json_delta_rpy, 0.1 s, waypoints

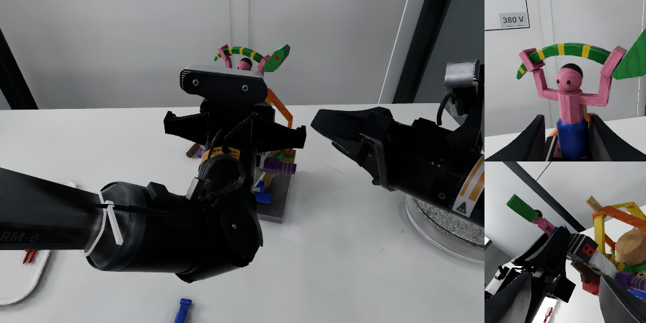R 301 -125 257, 74 66 -10, 40 -55 -74, 50. L 390 -19 252, 99 -11 6, -10 -99 -8, 34. Camera -2 -21 470, 76 1 -65, 0 -100 -1

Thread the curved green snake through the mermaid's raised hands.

{"right": {"position": {"x": -0.6, "y": 0.2, "z": -0.8}, "rotation": {"roll": -0.3, "pitch": -0.1, "yaw": -0.2}}, "left": {"position": {"x": -1.5, "y": -3.1, "z": 2.8}, "rotation": {"roll": 0.0, "pitch": 0.1, "yaw": -11.1}}}
